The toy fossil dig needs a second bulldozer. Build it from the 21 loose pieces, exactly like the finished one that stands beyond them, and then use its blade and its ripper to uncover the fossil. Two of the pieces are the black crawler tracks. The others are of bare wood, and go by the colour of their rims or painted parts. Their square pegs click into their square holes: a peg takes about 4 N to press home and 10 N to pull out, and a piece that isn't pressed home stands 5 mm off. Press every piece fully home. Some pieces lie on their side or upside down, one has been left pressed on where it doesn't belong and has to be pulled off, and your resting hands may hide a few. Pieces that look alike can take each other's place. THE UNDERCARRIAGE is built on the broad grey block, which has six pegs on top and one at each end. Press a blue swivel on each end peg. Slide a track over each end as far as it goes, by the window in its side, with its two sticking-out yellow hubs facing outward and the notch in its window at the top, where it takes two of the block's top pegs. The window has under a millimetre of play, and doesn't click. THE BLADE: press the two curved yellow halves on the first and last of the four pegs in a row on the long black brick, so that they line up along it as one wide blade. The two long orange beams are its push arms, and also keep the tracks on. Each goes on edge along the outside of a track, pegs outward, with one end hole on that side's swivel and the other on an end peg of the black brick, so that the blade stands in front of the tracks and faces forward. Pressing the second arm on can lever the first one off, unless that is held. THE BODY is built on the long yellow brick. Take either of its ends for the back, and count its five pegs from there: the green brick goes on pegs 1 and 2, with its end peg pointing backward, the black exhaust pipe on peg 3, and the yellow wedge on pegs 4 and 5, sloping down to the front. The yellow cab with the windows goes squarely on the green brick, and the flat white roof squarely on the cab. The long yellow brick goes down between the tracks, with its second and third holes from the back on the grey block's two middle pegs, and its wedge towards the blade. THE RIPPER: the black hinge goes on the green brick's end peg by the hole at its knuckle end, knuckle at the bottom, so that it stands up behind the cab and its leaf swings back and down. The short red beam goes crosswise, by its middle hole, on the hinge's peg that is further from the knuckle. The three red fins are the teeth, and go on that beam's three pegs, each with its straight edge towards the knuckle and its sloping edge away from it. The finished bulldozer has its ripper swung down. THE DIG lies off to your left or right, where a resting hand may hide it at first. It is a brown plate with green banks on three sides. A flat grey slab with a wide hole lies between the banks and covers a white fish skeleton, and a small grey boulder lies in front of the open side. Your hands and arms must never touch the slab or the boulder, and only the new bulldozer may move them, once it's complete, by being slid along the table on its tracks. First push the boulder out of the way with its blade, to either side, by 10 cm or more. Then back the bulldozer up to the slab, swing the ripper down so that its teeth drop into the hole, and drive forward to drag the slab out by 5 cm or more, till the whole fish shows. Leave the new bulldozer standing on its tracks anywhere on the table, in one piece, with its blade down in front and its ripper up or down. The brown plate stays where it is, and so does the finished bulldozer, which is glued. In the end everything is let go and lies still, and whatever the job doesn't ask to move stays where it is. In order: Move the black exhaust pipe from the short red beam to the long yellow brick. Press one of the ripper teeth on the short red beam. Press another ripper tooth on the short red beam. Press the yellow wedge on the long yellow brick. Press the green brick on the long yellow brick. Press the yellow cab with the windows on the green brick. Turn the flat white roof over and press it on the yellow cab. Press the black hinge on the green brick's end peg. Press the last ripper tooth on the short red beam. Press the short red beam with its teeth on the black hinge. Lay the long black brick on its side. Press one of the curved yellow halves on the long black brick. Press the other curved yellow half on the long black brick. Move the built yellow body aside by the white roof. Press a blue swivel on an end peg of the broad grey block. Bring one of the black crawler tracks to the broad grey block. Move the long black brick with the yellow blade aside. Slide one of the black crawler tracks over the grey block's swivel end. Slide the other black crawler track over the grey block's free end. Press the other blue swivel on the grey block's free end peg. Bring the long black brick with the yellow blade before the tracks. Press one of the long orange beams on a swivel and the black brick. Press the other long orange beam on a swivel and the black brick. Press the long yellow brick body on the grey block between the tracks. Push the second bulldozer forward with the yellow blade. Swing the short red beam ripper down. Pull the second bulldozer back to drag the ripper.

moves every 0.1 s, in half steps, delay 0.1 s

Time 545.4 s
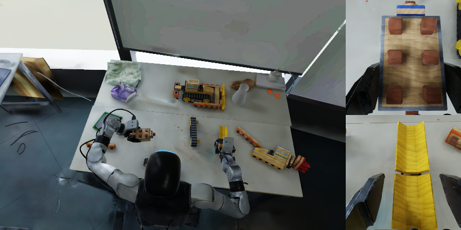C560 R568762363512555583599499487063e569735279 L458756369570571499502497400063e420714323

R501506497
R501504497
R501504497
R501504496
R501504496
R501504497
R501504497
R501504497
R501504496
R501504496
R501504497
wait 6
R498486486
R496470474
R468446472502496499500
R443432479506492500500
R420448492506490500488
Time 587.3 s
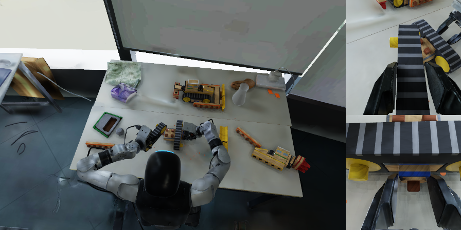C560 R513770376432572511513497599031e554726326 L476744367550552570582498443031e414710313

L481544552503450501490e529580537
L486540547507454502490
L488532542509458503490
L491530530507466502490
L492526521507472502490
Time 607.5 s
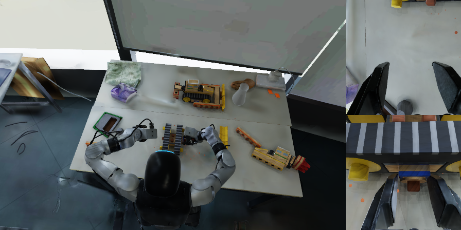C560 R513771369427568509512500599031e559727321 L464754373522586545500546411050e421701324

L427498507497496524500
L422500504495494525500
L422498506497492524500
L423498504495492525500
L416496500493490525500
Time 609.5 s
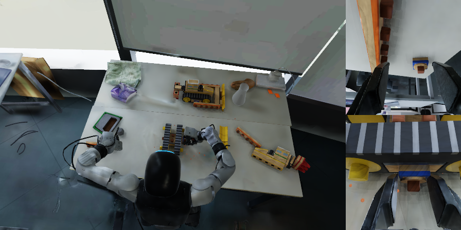C560 R513771369427568509512500599031e559727321 L404765350456590497512502401050e415701313

L460496488499488511500
L462498487499488511500
L465496490501490510500
L471494495503492510500
L473494496502492508500
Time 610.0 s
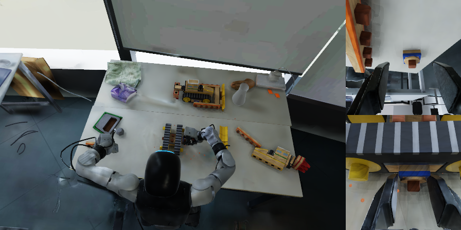C560 R513771369427568509512500599031e559727321 L399766345452587489519498402050e415701313

L472494497502492508500
L472494497502492508500
L474494498502492508500
L479494500504494507500
L482494504504496505500
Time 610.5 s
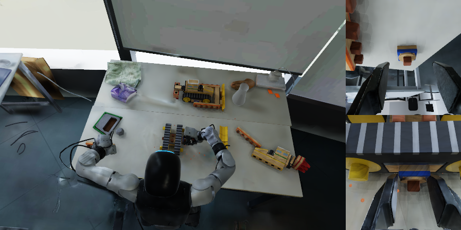C560 R513771369427568509512500599031e559727321 L396767343450585485523497403050e414702313

L485492507506498504500
L488492508505498503500
L488492508505498503500
L488492508505498503500
L488492508505498503500
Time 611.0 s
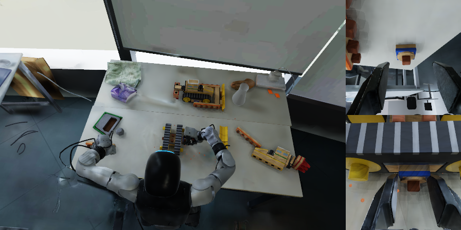C560 R513771369427568509512500599031e559727321 L395767342449585484524496403050e414702313

L488492508506500504500
L489492510508500504500
L489492510508500504500
L490492507505498503500
L488492508505498503500
L488492508505498503500
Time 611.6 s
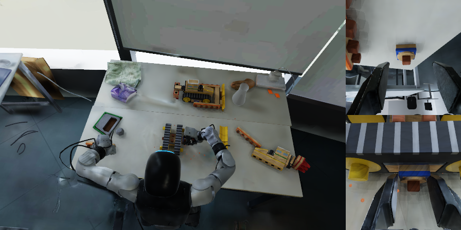C560 R513771369427568509512500599031e559727321 L395767342449585484524496403050e414702313

L488492508507498502500
L490492507505498503500
L490492507505498503500
L490492509505498503500
L489492510507498502500
L489492510507498502500
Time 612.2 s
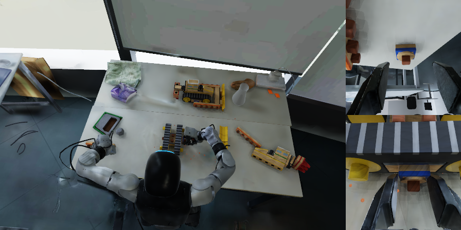C560 R513771369427568509512500599031e559727321 L395767342449585484524496403050e414702313

L488492508507498502500
L488492508507498502500
L477488507508494506500
L466484507511490507500
L464492505511492507500
L468500504508494506500
L474512504507496502500
L472516505507498502500
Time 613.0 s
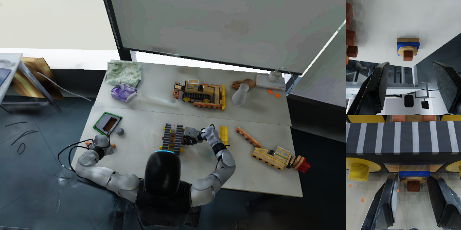C560 R513771369427568509512500599031e559727321 L391767342447583484527499404050e414702313

L478510505507498502500
L479508507507498502500
L479508507507498502500
L477508505505498503500
L478506505505498503500
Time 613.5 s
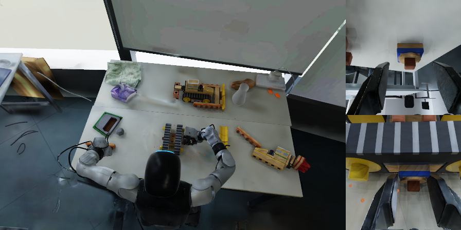C560 R513771369427568509512500599031e559727321 L389772341447584485526499404050e414704313

L479504507505498503500
L478506505505496503500
L481502506507496502500
L482500504507496502500
L483498506507498502500
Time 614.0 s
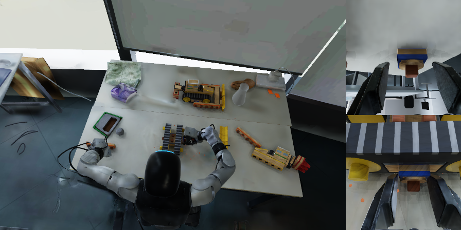C560 R513771369427568509512500599031e559727321 L387774341447584485526499404050e415705314

L483496506505498503500
L485492507505498503500
L487492506505498503460
L487492506505496503460
L487492506505496503464
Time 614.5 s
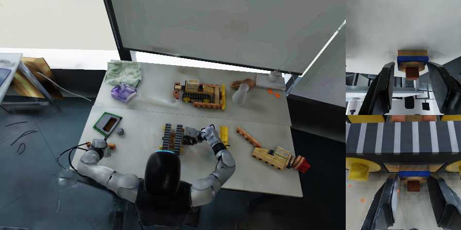C560 R513771369427568509512500599031e559727321 L387775341448584485526499403037e415706314

L487490506505496503471
L487490506505498503471
L487492506507498502471
L487492506507498502490
L487490506507498502490
L487490506505498503490
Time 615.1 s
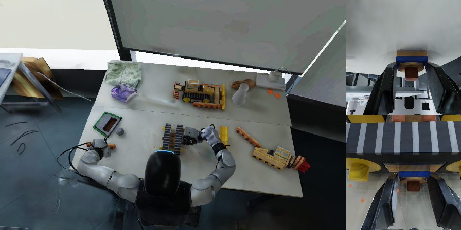C560 R513771369427568509512500599031e559727321 L387775341448584485526499404031e415706314

L487490506505498503490
L487492506505496503490
L487492506505496503490
L487490506505498503490
L487490506505498503490
L487492506507498502490
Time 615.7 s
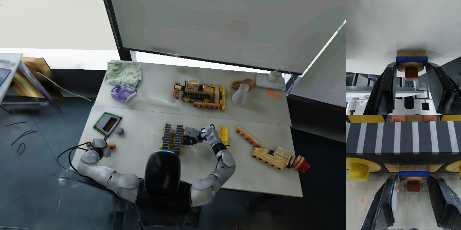C560 R513771369427568509512500599031e559727321 L387775341448584485526499404031e415706314

L487492506507498502490
L489490506505498503490
L489490506505498503490
L489490504505496503490
L487492506505498503490
L489492506505498503490
L487490506505498503490
L487492506505496503490
L489476504505498503490
L487462500505498503490
L489450499505498503490
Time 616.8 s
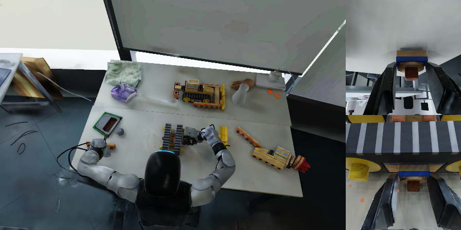C560 R513771369427568509512500599031e559727321 L386774341448584484527499404031e414705314

L487450500506500504490
L495454504507504489490
L504460505508506472490
L522466516509508462490
L537470524509508457490
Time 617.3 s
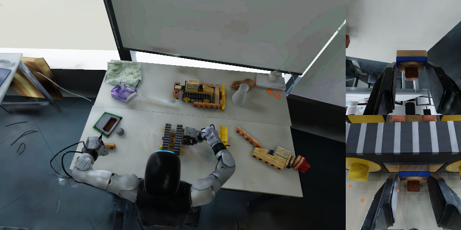C560 R513771369427568509512500599031e559727321 L387766340453587486526498403031e413700307

L557476532509508457490
L567478537511506456490
L574482541512506458490
L577484543511506463490
L563486539511504469490
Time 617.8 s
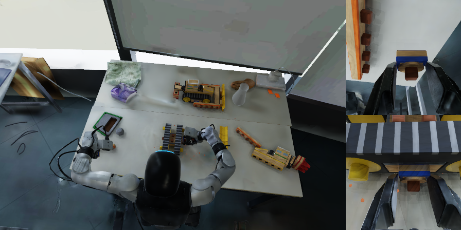C560 R513771369427568509512500599031e559727321 L402762345485598490517493402031e413698306

L563488539510502472490
L568490541512502471490
L572490546512502471490
L574490546512500471490
L576492547511502469490
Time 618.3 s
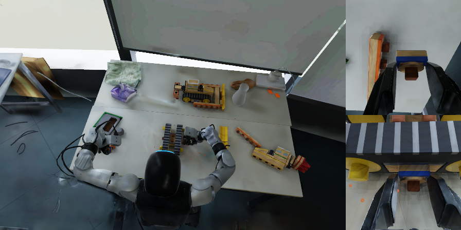C560 R513771369427568509512500599031e559727321 L417762350506599491511490401031e414699310

L577490549513500469490
L577492551513500469490
L577494549511500469490
L577494549511500469490
L575492551513500469490
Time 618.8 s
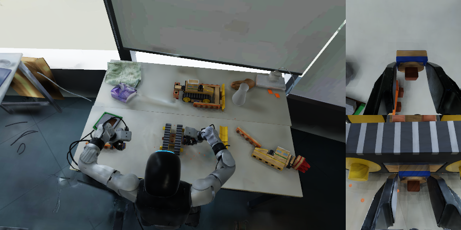C560 R513771369427568509512500599031e559727321 L435764357526596491504490401031e417702317

L575492551513500469490
L578492553513500469490
L578494553512498467490e517534528
L578494553512498467490e519538527
L572488554514498466490
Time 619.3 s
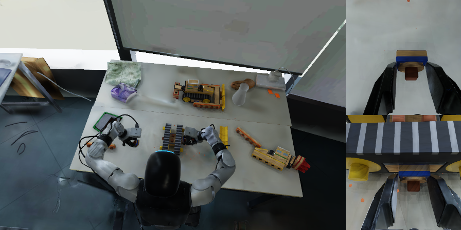C560 R513771369427568509512500599031e559727321 L453768362546588490499490401031e421708325

L573484556516500465490
L568488554516500463490
L558490549515498468490
L546488544513496469490
L536488541512498471490
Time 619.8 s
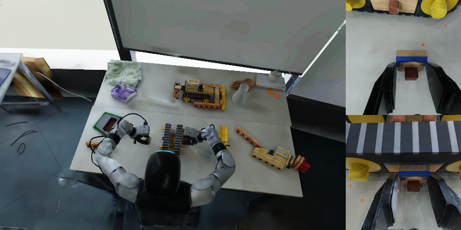C560 R513771369427568509512500599031e559727321 L468770368564576490493493400031e427717330

L533486538512498473490
L524484536512496477490
L512482532512494484490
L509484529510494484490
L507484527510496484490
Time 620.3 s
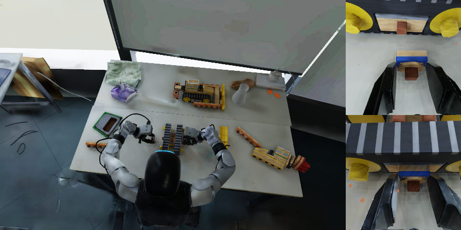C560 R513771369427568509512500599031e559727321 L475772370575566490490496401031e433724333

L510486526510496480490
L509486527510496480490
L507488527511496482490
L505486528510494484490
L496484527510492491490
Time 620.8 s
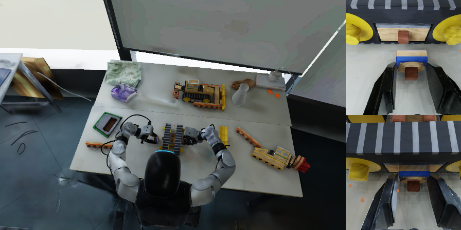C560 R513771369427568509512500599031e559727321 L479773371582556488487498401031e438729334

L491484524509492495490
L490484522508494498490
L492484521508494498490
L492484521508494498490
L492482521508494498490
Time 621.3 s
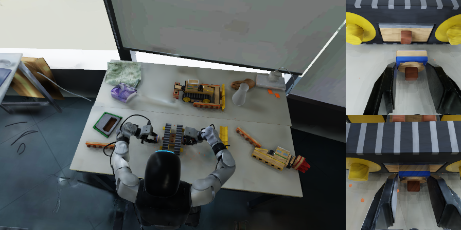C560 R513771369427568509512500599031e559727321 L479773371583555488487499401031e441731334

L492482521508492498490e490492501
L494482521508492499490e487490500
L495484518508494499490
L495488516506496500490
L493488517506496500490
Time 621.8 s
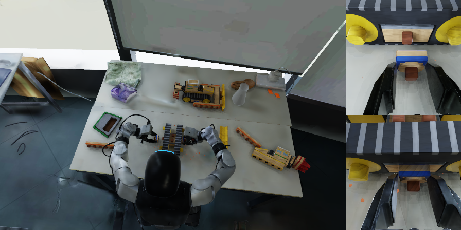C560 R513771369427568509512500599031e559727321 L479773372583554490488499401031e440730334

L493488517506494500490
L492486520508494499490
L493486519508494499490
L495488516506496500490
L491488518506496500490
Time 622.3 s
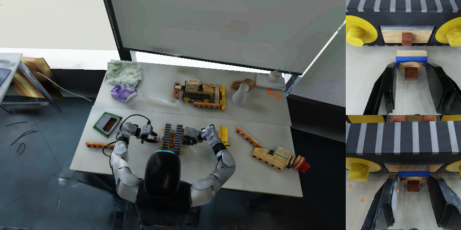C560 R513771369427568509512500599031e559727321 L479773372584554490488499401031e440731334

L493488517506496500490
L492486520508494499490
L492484520508494499490
L493486519508494499490
L493488519506494500490
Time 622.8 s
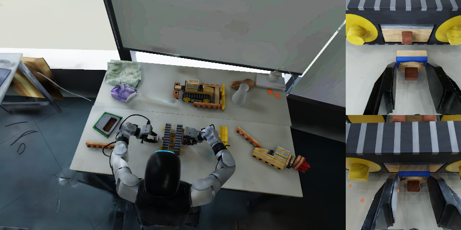C560 R513771369427568509512500599031e559727321 L479773372583554490488500401031e441731334

L493488517506494500490
L491488518506494500490
L491488518506494500490
L493490517506496500490
L493488517506496500490
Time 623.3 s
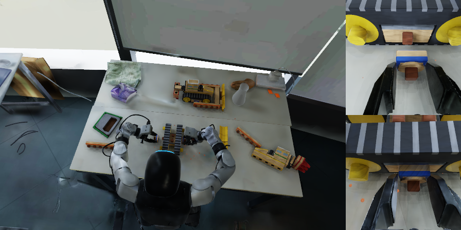C560 R513771369427568509512500599031e559727321 L479773372584554490488500401031e440731334

L493488517506494500490
L492484520506494500490
L493486519506494500490
L493488519506496500490
L492486520506494500490
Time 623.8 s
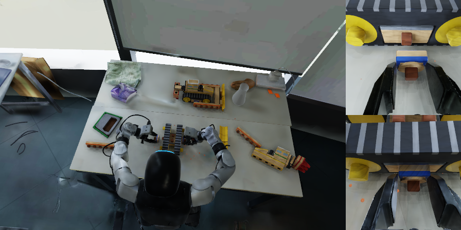C560 R513771369427568509512500599031e559727321 L479773372584554489488499401031e440731334

L492486520508494499490
L492484520508494499490
L495486518508496499490
L493486519506494500490
L493488519506494500490
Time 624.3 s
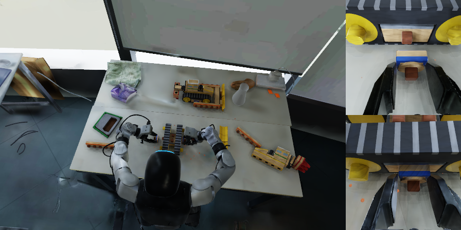C560 R513771369427568509512500599031e559727321 L479773372583554490488499401031e441731334

L493486517506494500490
L493488517506496500490
L493488517506496500490
L493488517506496500490
L490484520508494499490
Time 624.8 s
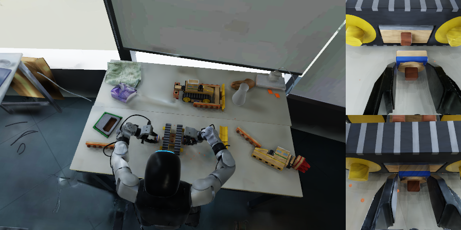C560 R513771369427568509512500599031e559727321 L480773371583554489488499401031e441731334

L492484520508494499490
L492484521508494499490
L493486519508494499490
L493488519506494500490
L492486520506494500490
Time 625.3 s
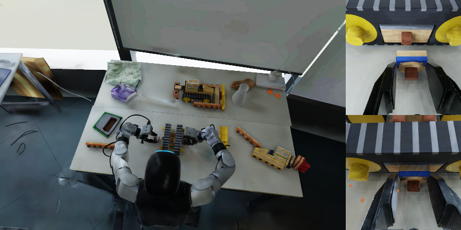C560 R513771369427568509512500599031e559727321 L479773372584554490488499401031e441731334

L493488517506496500490
L492486520506494500490
L493486519508494499490
L493486519508494499490
L493486519506494500490
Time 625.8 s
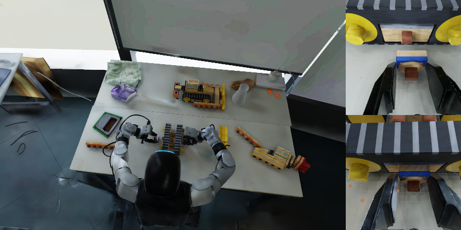C560 R513771369427568509512500599031e559727321 L479773372583554490488499401031e441731334

L493488517506496500490
L493488517506496500490
L493486517506496500490
L492486520506494500490
L493484519508494499490
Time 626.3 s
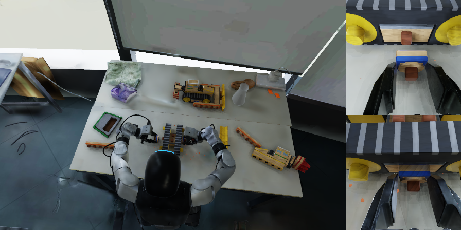C560 R513771369427568509512500599031e559727321 L479773371583554489488499401031e441731334

L492486521508494499490
L493486519506496500490
L493488519506494500490
L490484522508494499490
L493482519508494499490
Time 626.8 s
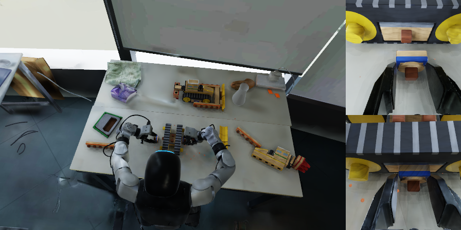C560 R513771369427568509512500599031e559727321 L479773372583554489488499401031e441731334

L495484518508494499490
L492484520506494500490
L497490516506496500490
L491490518506494500490
L490486520508494499490
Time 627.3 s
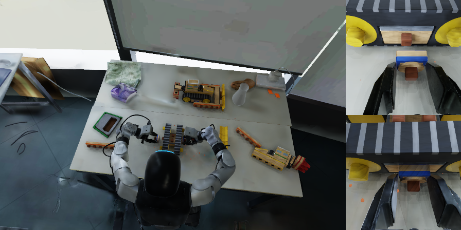C560 R513771369427568509512500599031e559727321 L480773372584554489488499401031e441731334

L491488518506496500490
L492488520506496500490
L493486519506494500490
L492482521508494499490e492490502
L493482519508494499490
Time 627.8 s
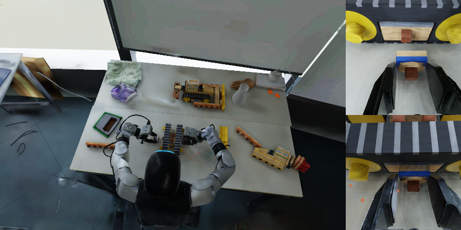C560 R513771369427568509512500599031e559727321 L479773372583554490488499401031e441731334

L497488518506496500490
L495486518506496500490
L493488519506494500490
L490484520508494499490
L492484520508494499490
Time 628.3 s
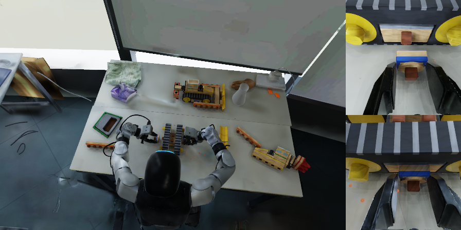C560 R513771369427568509512500599031e559727321 L479773372583554489488499401031e441731334

L493486519508496499490
L493486519508496499490
L493488519506494500490
L492484520508494499490
L492484520508494499490
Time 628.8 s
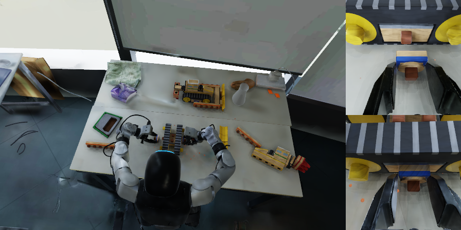C560 R513771369427568509512500599031e559727321 L479773372583554489488499401031e441731334

L493486519506494500490
L493488519506494500490
L491488518506494500490
L493486517506494500490
L504478518508484504490
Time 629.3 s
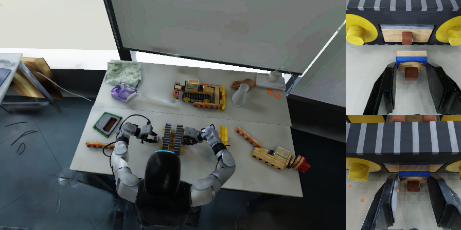C560 R513771369427568509512500599031e559727321 L479773372584554490488500401031e440730333

L512470517507476508490
L511476509505480509490
L520482504505484509490
L511484513508482512490
L506482517507486510490
